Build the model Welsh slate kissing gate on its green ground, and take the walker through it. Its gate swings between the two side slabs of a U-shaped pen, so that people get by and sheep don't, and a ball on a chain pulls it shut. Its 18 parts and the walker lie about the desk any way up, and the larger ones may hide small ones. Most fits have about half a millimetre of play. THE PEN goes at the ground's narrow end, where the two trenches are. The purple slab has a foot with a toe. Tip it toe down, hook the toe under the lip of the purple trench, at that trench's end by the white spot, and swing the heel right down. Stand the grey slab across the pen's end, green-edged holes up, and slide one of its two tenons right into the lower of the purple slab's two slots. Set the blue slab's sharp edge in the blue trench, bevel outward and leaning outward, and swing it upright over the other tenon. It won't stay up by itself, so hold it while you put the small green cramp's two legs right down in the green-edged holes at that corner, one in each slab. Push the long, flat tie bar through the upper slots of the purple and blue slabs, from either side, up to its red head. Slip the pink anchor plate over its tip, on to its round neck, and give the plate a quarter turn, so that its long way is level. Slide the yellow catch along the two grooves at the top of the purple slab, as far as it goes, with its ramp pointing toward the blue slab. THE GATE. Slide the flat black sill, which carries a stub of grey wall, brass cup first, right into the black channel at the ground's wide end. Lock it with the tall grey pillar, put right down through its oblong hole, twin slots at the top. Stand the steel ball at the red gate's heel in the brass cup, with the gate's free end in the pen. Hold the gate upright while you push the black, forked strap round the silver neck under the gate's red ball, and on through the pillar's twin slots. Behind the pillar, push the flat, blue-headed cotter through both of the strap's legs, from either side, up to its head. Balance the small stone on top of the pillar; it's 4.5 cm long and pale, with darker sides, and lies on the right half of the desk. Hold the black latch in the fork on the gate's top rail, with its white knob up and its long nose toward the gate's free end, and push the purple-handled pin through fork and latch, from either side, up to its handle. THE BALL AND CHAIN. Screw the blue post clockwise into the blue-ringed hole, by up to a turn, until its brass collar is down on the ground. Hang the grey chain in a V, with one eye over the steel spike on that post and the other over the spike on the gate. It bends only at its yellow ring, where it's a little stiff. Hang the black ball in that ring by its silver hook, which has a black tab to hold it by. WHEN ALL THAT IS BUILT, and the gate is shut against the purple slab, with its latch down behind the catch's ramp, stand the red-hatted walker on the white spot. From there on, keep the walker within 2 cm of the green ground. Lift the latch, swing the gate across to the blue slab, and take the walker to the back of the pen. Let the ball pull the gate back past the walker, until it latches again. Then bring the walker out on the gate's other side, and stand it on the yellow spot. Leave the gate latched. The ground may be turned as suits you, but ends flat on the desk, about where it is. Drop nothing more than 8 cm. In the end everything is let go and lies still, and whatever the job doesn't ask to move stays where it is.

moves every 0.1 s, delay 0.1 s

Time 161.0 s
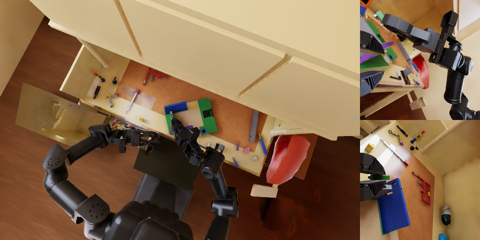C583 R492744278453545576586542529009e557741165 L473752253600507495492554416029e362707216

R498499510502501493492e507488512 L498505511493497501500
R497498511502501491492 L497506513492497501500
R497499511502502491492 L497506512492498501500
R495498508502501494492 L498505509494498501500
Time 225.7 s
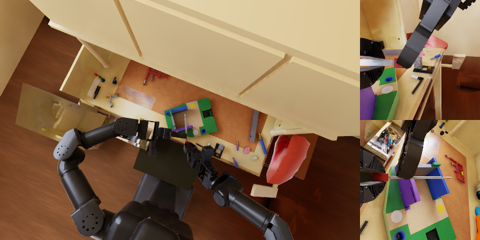C583 R511748245460569560590541513014e587655161 L511744257589544489457589513016e381701235

hold
hold
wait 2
L496498501
L493496501
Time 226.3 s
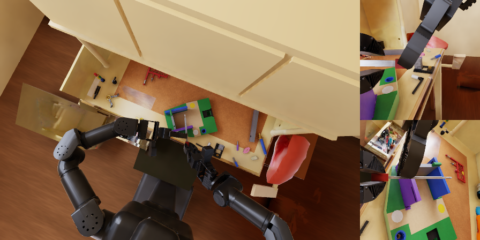C583 R511748245460569560590541513014e587655161 L511744257589544489457590513024e381701235

L491496502
L495497501
L495497501
L494497501
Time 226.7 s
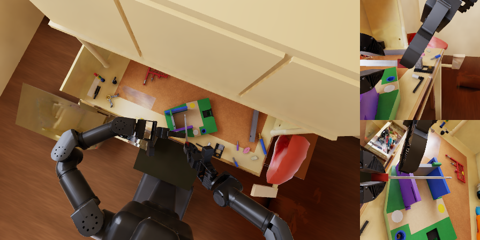C583 R511748245460569560590541513014e587655161 L508743257589544489457590512024e379700234

L493497502
L494497501
L494497501
L495497501
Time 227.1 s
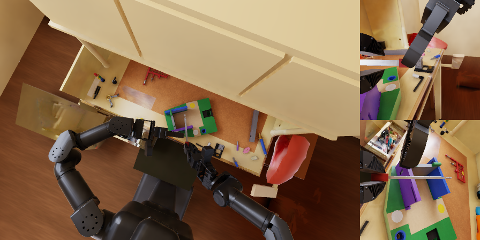C583 R511748245460569560590541513014e587655161 L506742257589544489457589512024e378699234

L496497501
L496497501
L496498501
L497499501
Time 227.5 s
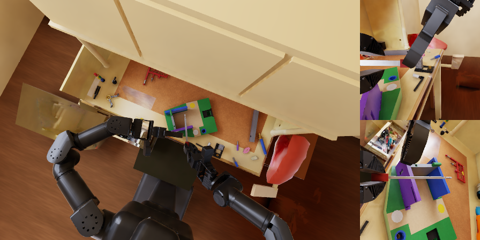C583 R511748245460569560590541513014e587655161 L504741257589544489457590512024e377698233

L497499500
L497498500
L497498501
L497498501
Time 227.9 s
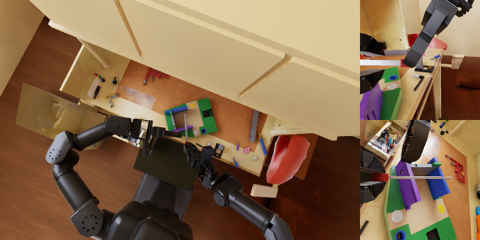C583 R511748245460569560590541513014e587655161 L503740257589544489457590512024e376698233

L496498501
L496498501
L497498501
L497498501
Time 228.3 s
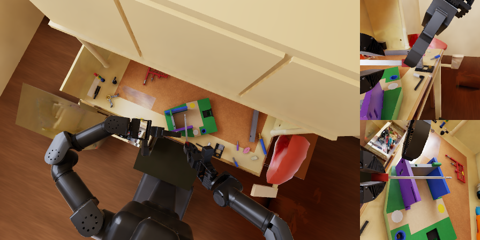C583 R511748245460569560590541513014e587655161 L502740258589544489457589512024e375698232

L496499501
L497499501
hold
hold
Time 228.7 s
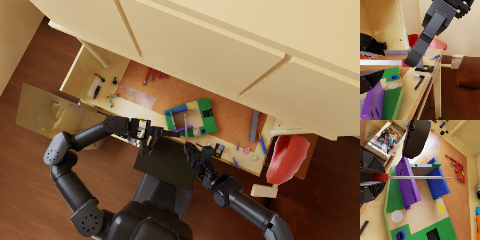C583 R511748245460569560590541513014e587655161 L501739258589544489457590512024e375697232

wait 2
R498496496499499496490 L500495501502502502506
R497492492499498493490 L500489502503503503506
R494490492499498494490 L501488504503503501505
R495496490499498495490 L501492504503503502500
R494499488499498495490 L500496504504503503500
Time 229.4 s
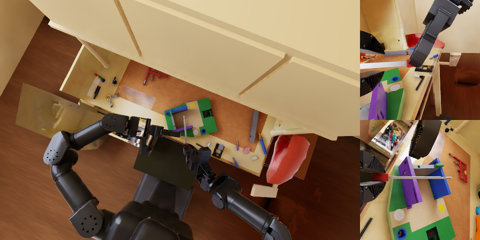C583 R510746242464573559593534514014e585651161 L501736258587547487455588517029e376696233

R494501485499498495490 L501494504504503502500
R493501485499498495490 L500495504504503503500
R493501486499498495490 L501495504504504503500
R493501486498498495490 L501495504504504503500
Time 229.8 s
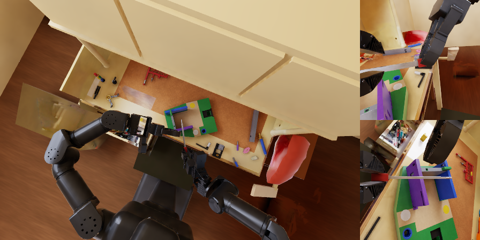C583 R508746237469576557595527516014e584649161 L501734259584552485452585524030e378694235

R495500491499499496490 L501497504503502502500
R495502491499498497490 L500497504503502502500
R496505488499498497490 L500498504503503502500
R495507487499499496490 L501496505504503502500
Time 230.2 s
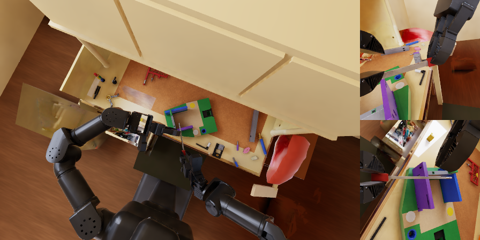C583 R507747233472579555596523517014e582647163 L501733261582555484451582530030e381693237

R495507487499499496490 L501497505504503503500
R494508485499498496490e499504506 L501496505503503503500
R495507486499499496490e499505506 L500496505503503502500
R494507486498499497490 L500497505503502502500
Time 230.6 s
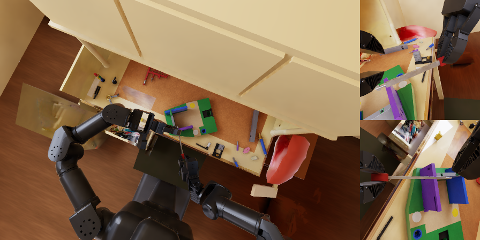C583 R505749228476581554597517518014e581647165 L501731262579559483450578536030e384691239

R494506489499498497490 L500498504503502502500
R495508489499498497490 L501498505503503502500
R495510488499499496490 L500499507504503503500
R496511488498499496490 L500498508504503504500
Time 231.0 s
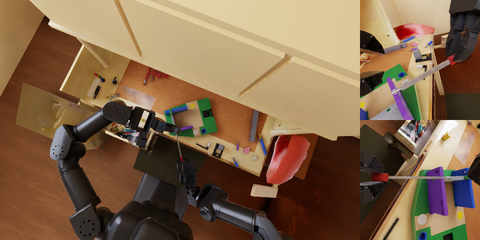C583 R503752224479582553597512520014e579648168 L501730264577562483449575542030e387689241

R495511487498498496490 L500498508504504504500
R495511489499498495490 L501498508504504503500
R494511488498498496490e495509513 L501498508504503503500
R495511494498499496490e495510513 L500499511506505504500
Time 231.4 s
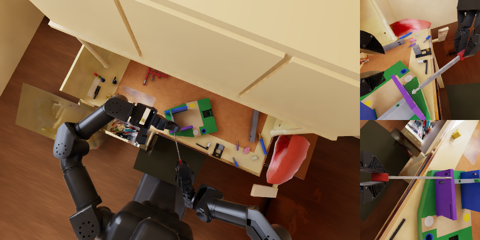C583 R502756219484584551598506521014e575649173 L501729267572567482448570549030e393687243

R495511500499499496490 L500499514507506505500
R495511504499498496490 L501497516507506505500
R497508504 L501497512505505504500
R499504502 L501499511505504504500
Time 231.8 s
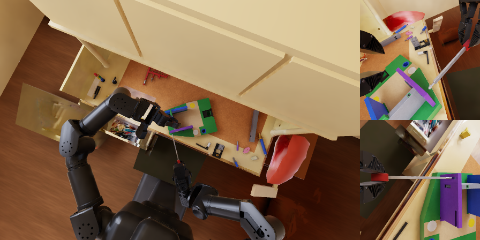C583 R500760219487586550597501523014e573652178 L500729272566573482448561560030e401683246

L501502514506505504500
L501501515507506504500
L501500512505505504500
L502502511505505504500
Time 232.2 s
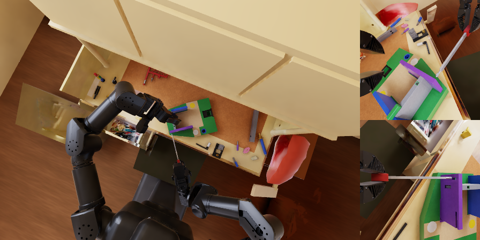C583 R500761219487586549597501523014e572652179 L500730277559579484449552569030e409680247

L501504513506505504500
L501504512506506504500e515483499
Re504505499 L501504511506505504500e512480498
Re504505499 L499507512507505506500
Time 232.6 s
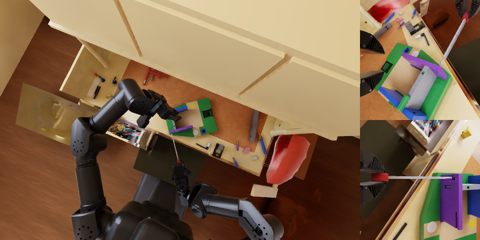C583 R500761219488586549597501523014e572653179 L500732282554583486452544576030e416676247

L499510512506506506500
L500510511506506505500
L500509511506505505500
L500510510506505505500e509489498
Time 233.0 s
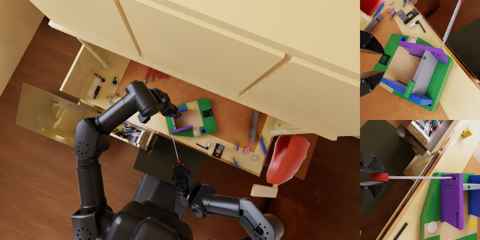C583 R500761219487586549597501523014e573654179 L499736287546588490456533584030e421671247

L501512509506506505500e508489498
L496513510507506506500
L498513509506506505500
L500508505504504503500
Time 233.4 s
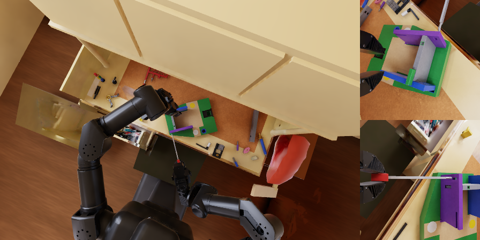C583 R500761219487586549597501523014e573654179 L499740291539592494461522589030e424669246

L500509504504503503500
L500512505505504504500
L501515505505506504500
L501515504505506504500
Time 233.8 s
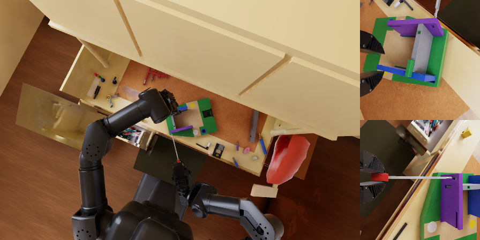C583 R500761219487586549597501523014e573654179 L499744294535594498466514593030e426669246

L499513503504504504500e506498499
Re504505499 L501511502503503503500e506498499
Re504505499 L500510504504503503500
L500510503504503503500
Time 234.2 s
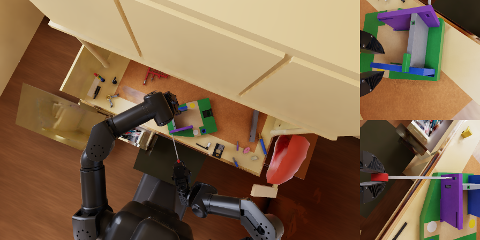C583 R500761219488586549597501523014e573654179 L499748295530595502471508595030e428669246

L500510501503503503500
L501510500502503502500
L501509501502503502500
L500509501502503502500
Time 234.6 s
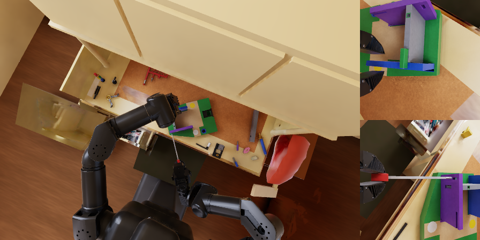C583 R500761219487586549597501523014e574655179 L500751296527596505474502597030e429669246

L500508500502502502500
L500506499
L501505499
L500506500
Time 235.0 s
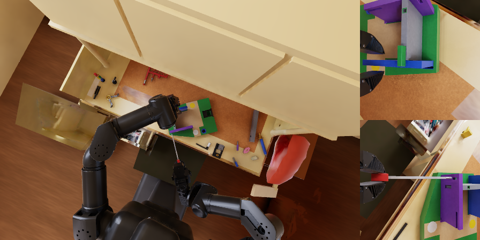C583 R500761219487586549597501523014e574655179 L500753296526596507476500597030e430670246

L500507500
L500506500
L501505500
L501505500
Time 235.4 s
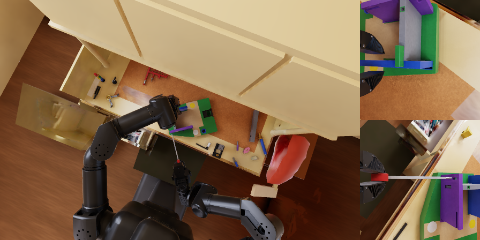C583 R500761219487586549597501523014e574655179 L500755296525596506476500597030e430671246

Re503505499 L500505500
Re504505499 L500505500
L500505501
L500505501
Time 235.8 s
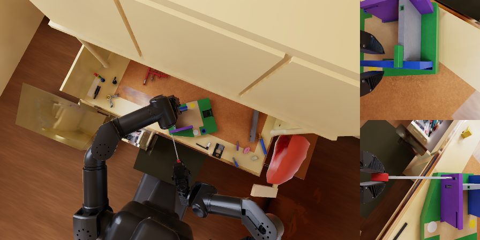C583 R500761219487586549597501523014e575656178 L500756296525596506476500597030e431672246

L500505500
L500505500
L500505500
L500505500
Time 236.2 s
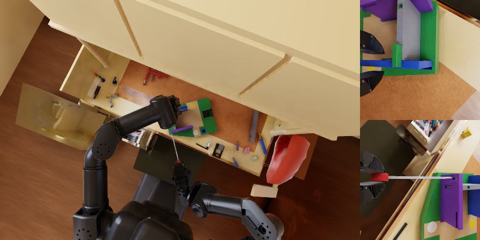C583 R500761219487586549597501523014e575656178 L500757296526596506476500597030e431672246

L501505500
L501504500
L500503500
L500502500
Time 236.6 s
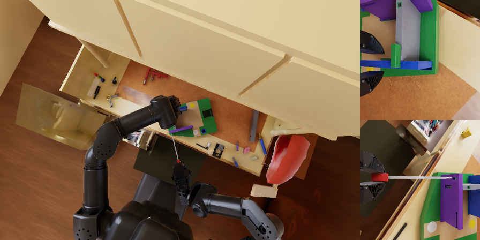C583 R500761219487586549597501523014e575656178 L500758296525596506476500597030e431673246

L500502500
hold
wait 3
L500504501
L501507501
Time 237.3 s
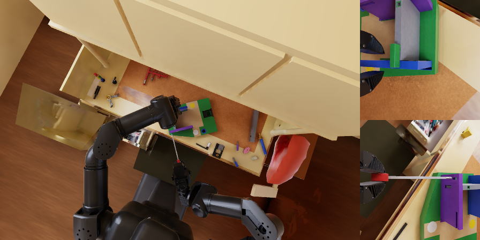C583 R500761219487586549597501523014e575656178 L500759296525597506476500597030e431673246

L501508500
L501507501
L501506501
L501506500
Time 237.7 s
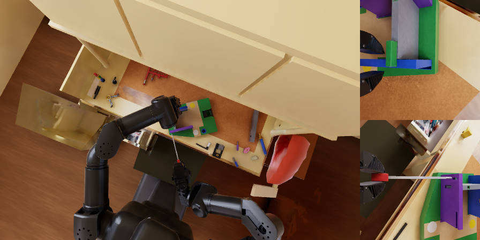C583 R500761219487586549597501523014e575656178 L501761297525597507476500597030e432675246

L501505500
L501505500
L501504500
L501504500
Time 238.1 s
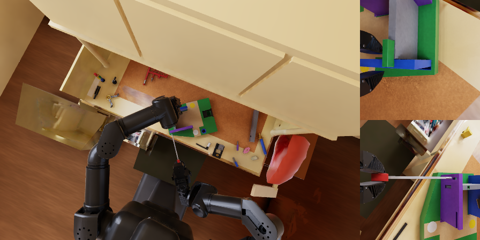C583 R500761219487586549597501523014e575656178 L501763297525597506476500597030e433676246

L500504501
L500504501
L500503500
L501502499
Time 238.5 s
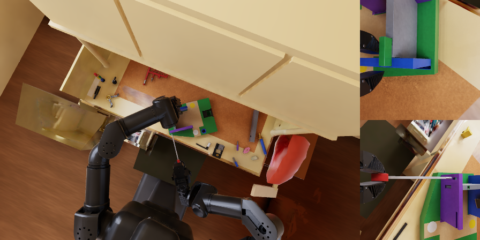C583 R500761219487586549597501523014e575656178 L501765297525597507476500597030e433677246

L501503500
L501503500
L501503500
L501503500
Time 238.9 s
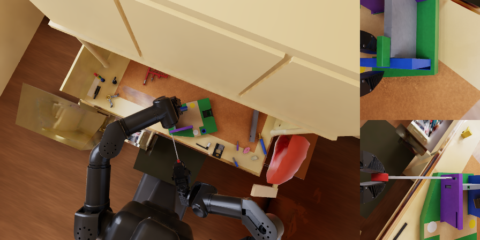C583 R500761219487586549597501523014e575656178 L502766297525597507476500597030e434677246

L501504500
L501504500
L501502499
L500500499499500500470e498505501
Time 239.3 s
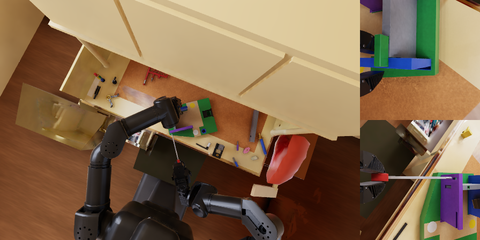C583 R500761219487586549597501523014e575656178 L502767298525597507476500597030e434678246

L500500499499500499470e497504501
L501500498499500499480
L499500500500500500489
L499500500500500500489
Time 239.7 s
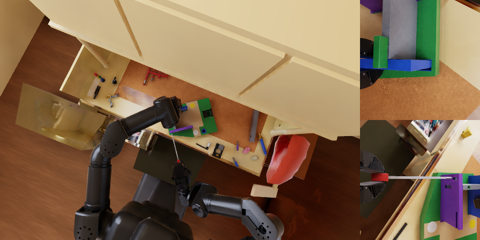C583 R500761219487586549597501523014e575656178 L502767297526596506477500597012e434679246

L499500500500500500488
hold
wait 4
R501500501499500501490
hold
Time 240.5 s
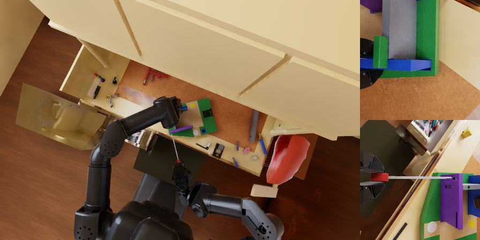C583 R500761219487586549597501523014e575656178 L502767297526596506477500597012e434679246

R501499502499501502490
R500499502
R500499503
R499499503
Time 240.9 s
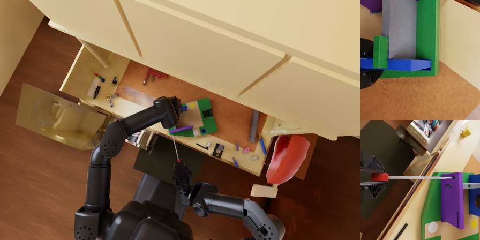C583 R500761220486587548597503523014e576656177 L502767297526596506477500597012e434679246

hold
R499500502
R499500502
R499500502
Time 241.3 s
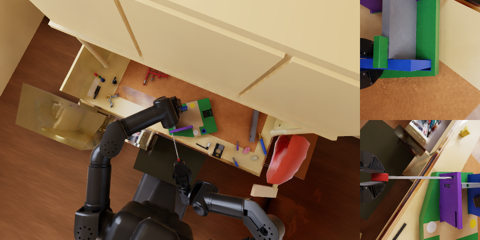C583 R500761221486586548597503522014e576656177 L502767297526596506477500597012e434679246

R499500502
hold
R499500502
R499500502
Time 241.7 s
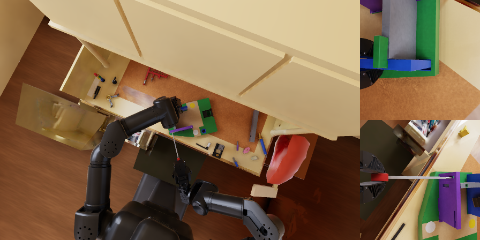C583 R500760222486586548597503522014e575656178 L502767297526596506477500597012e434679246

R499500503
R499500503
R499500502e502503500
Re503503499
